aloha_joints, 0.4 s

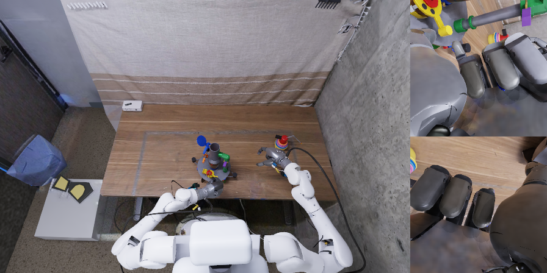R joints -77 -56 19 -130 -10 -20 37, 491 -256 210, 8 45 -89, -96 28 6, 60, tips -56 -130 234, -56 -199 235, -22 -142 136, 2 -144 130, 17 -149 127. L joints 60 45 22 -145 123 -49 3, 397 1 135, 88 2 -48, 10 -98 14, 25, tips -72 152 214, -69 184 215, -40 150 120, -16 154 117, 1 158 112. Camera -108 40 1402, 54 1 -84, -1 -100 -2
[1.045, 0.782, 0.384, -2.524, 2.155, -0.853, 0.061, 0.27, -0.072, 0.152, 0.214, -0.069, 0.184, 0.215, -0.040, 0.150, 0.120, -0.016, 0.154, 0.117, 0.001, 0.158, 0.112, -1.339, -0.975, 0.326, -2.267, -0.176, -0.353, 0.647, 0.63, -0.056, -0.130, 0.234, -0.056, -0.199, 0.235, -0.022, -0.142, 0.136, 0.002, -0.144, 0.130, 0.017, -0.149, 0.127]

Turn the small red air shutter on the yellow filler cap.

[0.774, 0.915, 0.378, -2.382, 2.082, -0.978, 0.447, 0.29, -0.072, 0.152, 0.214, -0.069, 0.183, 0.215, -0.040, 0.150, 0.120, -0.016, 0.154, 0.117, 0.001, 0.158, 0.112, -1.339, -0.975, 0.326, -2.267, -0.176, -0.353, 0.647, 0.65, -0.056, -0.130, 0.234, -0.056, -0.199, 0.235, -0.022, -0.142, 0.136, 0.002, -0.144, 0.130, 0.017, -0.149, 0.127]
